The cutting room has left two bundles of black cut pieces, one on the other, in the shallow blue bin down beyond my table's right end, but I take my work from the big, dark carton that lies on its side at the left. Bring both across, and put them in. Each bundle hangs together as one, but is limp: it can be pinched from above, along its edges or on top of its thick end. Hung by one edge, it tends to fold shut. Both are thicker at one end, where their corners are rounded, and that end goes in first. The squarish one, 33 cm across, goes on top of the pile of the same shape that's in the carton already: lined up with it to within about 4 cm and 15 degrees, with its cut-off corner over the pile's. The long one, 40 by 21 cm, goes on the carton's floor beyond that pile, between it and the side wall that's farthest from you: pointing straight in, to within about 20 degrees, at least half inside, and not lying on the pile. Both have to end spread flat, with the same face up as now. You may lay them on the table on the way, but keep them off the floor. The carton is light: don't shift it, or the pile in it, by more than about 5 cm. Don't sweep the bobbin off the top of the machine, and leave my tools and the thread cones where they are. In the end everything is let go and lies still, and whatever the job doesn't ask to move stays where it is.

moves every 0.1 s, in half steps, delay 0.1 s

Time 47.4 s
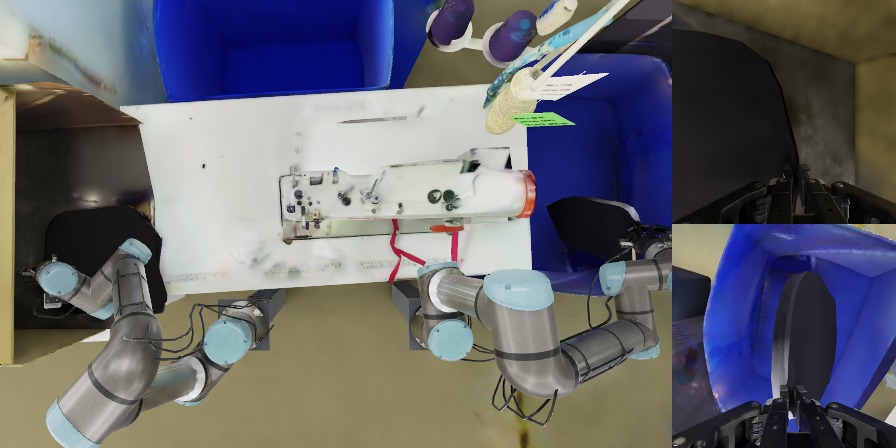C590 R704818251522589540408532479009 L281840218439579501421439501009

R457232545503492488491 L494504501
R458232548503492488491 L496500502
R461240546503492490491
R461248544503492490491
R463266540503492492491
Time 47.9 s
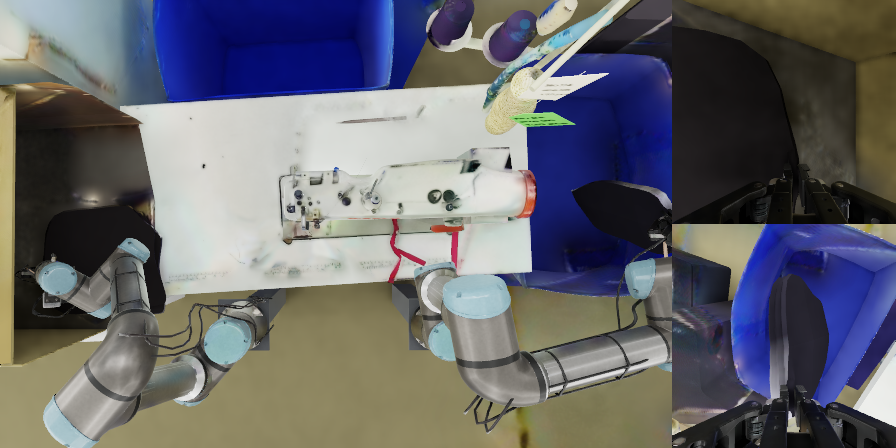C590 R698780258525587542411537475009 L280841218438579501421438501009

R465282538503494492491
R468308535503494492490
R472328531503494492491
R475356525503496494491
R479378522503496494491
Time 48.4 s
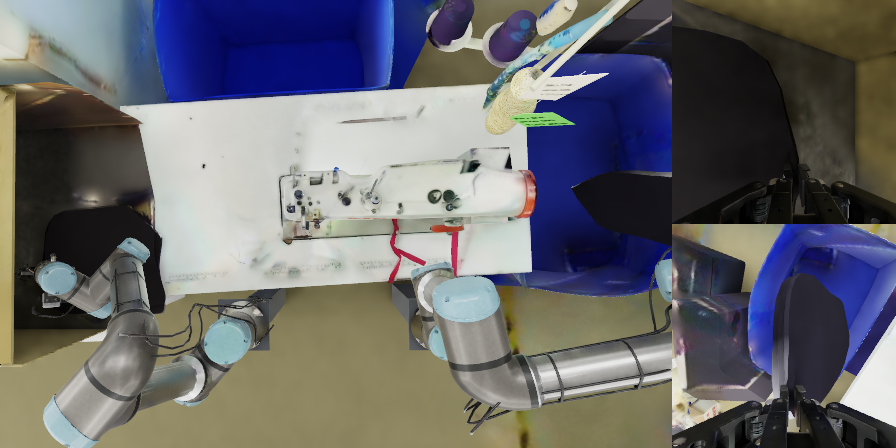C590 R693749263526586544413541473009 L279841219438579501421438501009

R484408516
R488428513
R493452509
R495468506
R496480504
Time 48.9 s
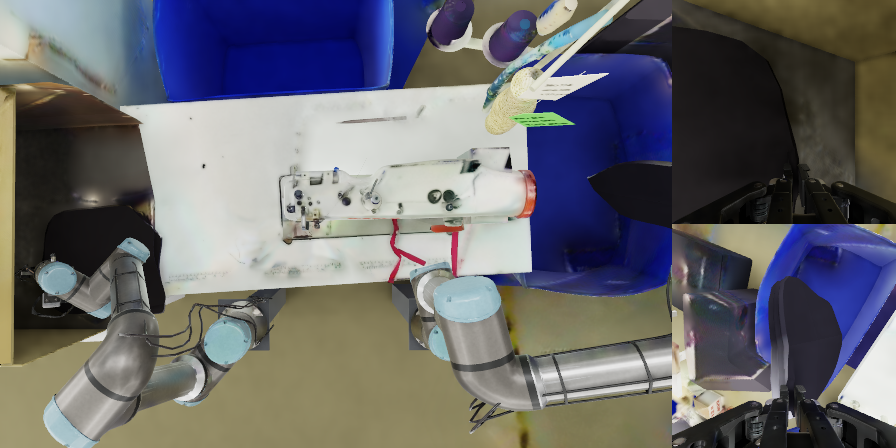C590 R691736265527585545414543472009 L280841219438579501421438501009

R498488502
R498492502
R498494502
R498494502
R498496502
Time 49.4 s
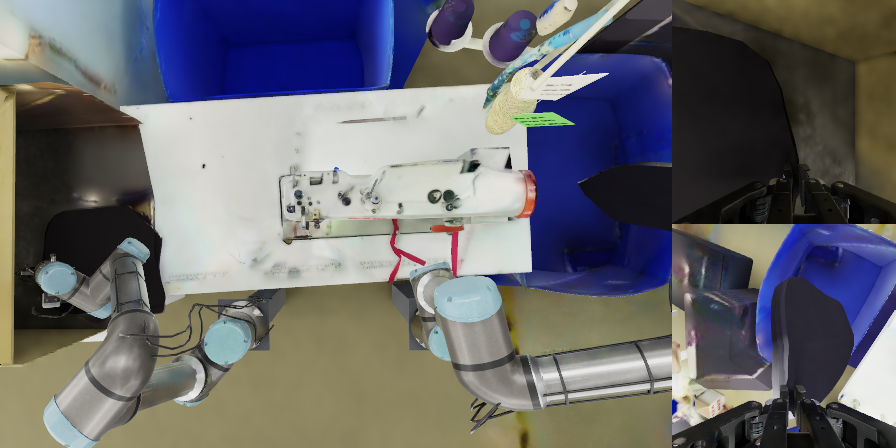C590 R691735265527585545414543472009 L280841219438579501421438501009

R498496502
hold
hold
hold
hold
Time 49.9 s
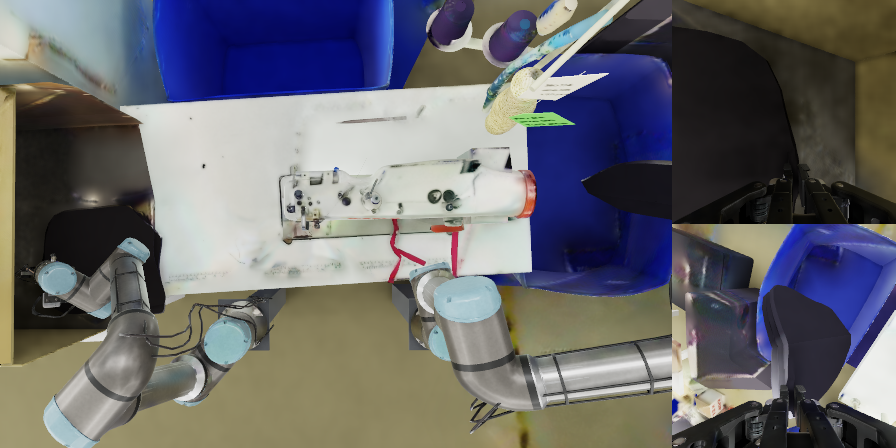C590 R691734266528585546414543472009 L280841219438579501421438501009

hold
hold
hold
hold
hold
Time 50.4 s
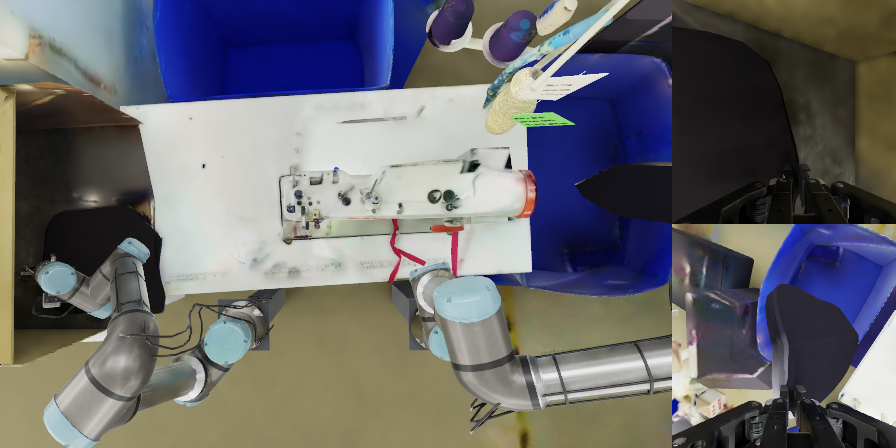C590 R691734266528585546414543472009 L280841219438579501421438501009

hold
hold
hold
hold
hold
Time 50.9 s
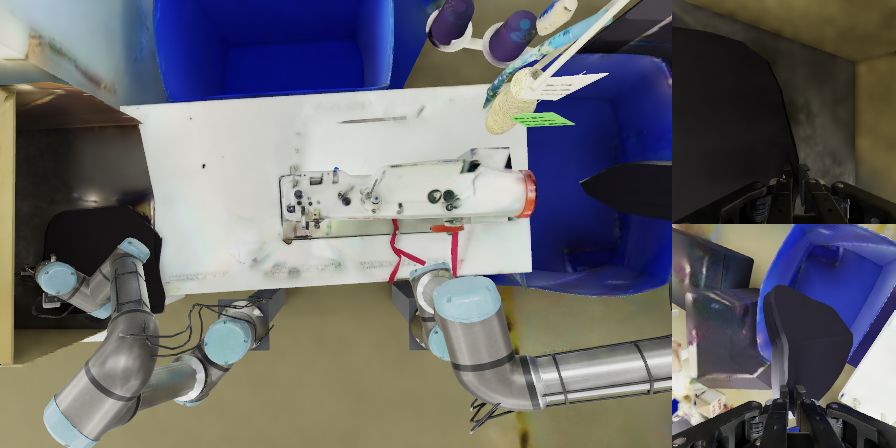C590 R691734266528585546414543472009 L280841219438579501421438501009

hold
hold
hold
hold
hold
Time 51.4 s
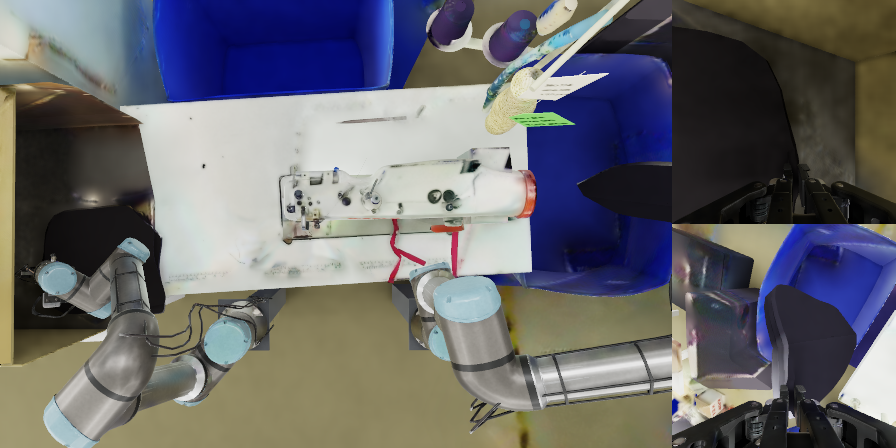C590 R691734266528585546414543472009 L280841219438579501421438501009

hold
hold
hold
hold
hold
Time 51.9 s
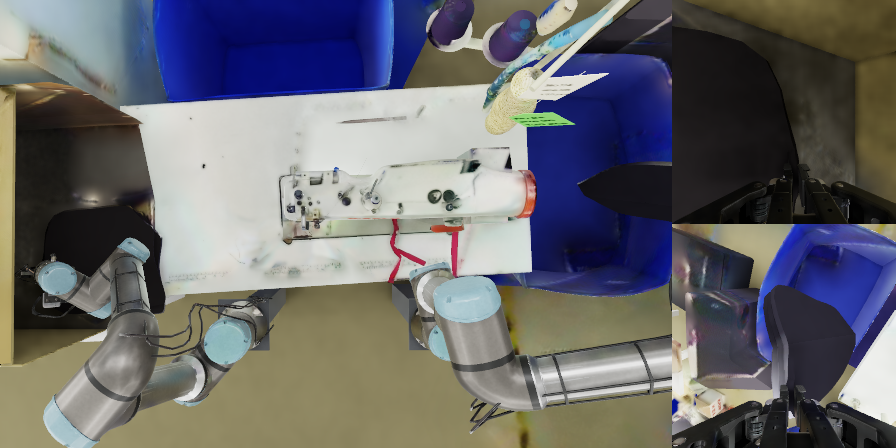C590 R691734266528585545414543472009 L280841219438579501421438501009

hold
hold
hold
hold
hold
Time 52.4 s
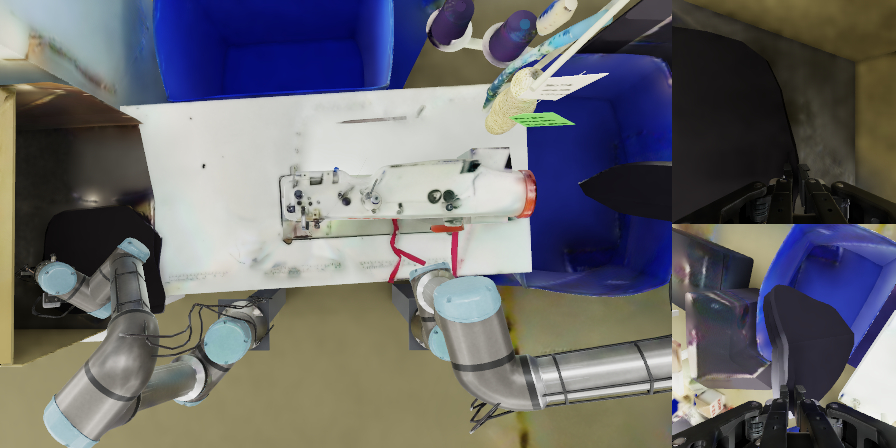C590 R691734266528585545414543472009 L280841219438579501421438501009

hold
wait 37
R494496499500498500491 L500500500500500500520
R490490501502496500491 L500500500500500500520
R476478501504492498491 L500500500500500500520
R463464504506488497491 L500500500500500500520
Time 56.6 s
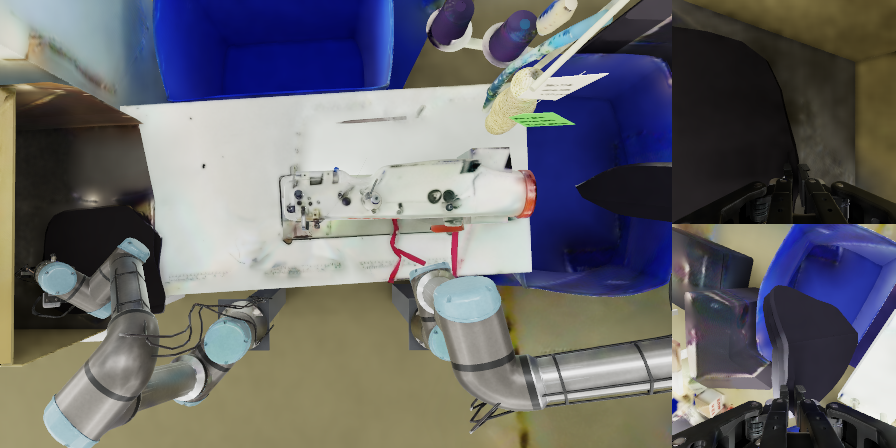C590 R690734266527585546414543471009 L280841219438579501421438501010

R443446506509482495491 L508492499500500500518
R429432508511476493491 L516486500
R408414510513468491491 L540464501
R392400512517464492491 L563448499
R368386513519456490491 L595424499
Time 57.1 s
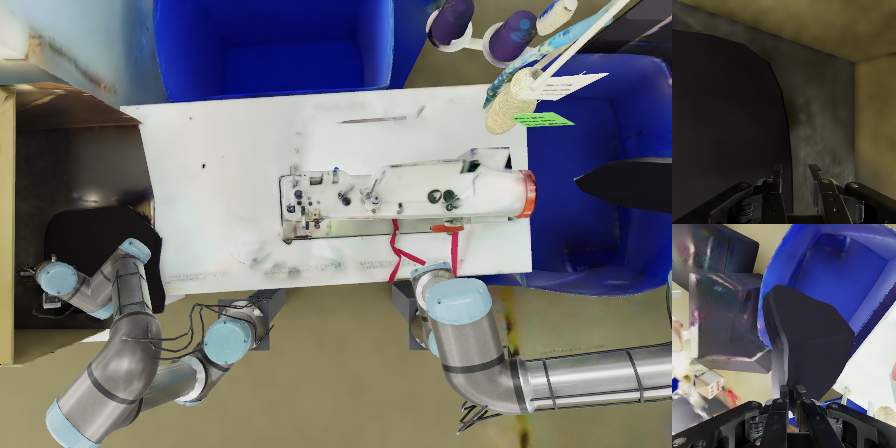C590 R682726267524582552419546465009 L281839219439579501421439501029

R349374515523452489491 L621404500
R327366517526446487491 L645392498499500494500
R311362519528442485491 L659384498499498488500
R295366519528442485491 L669380497500498484500
R285370518528440485491 L672376495500498482500
